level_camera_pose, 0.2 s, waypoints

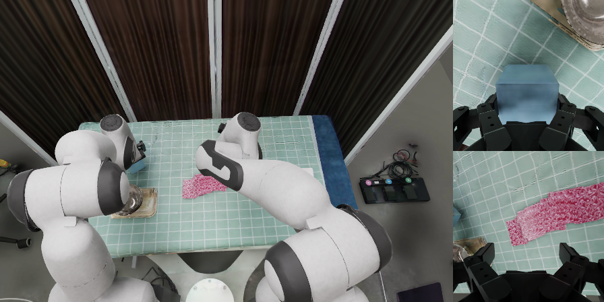R -27 988 493, -31 95 7, 93 31 -21, 85. L -377 1118 578, -7 99 11, -82 1 -58, 65. Camera 1189, 1 87 49, 100 -2 0
R493747373469595507593531479085 L406779395493599511418501442065

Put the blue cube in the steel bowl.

L406769390492599511419500442056
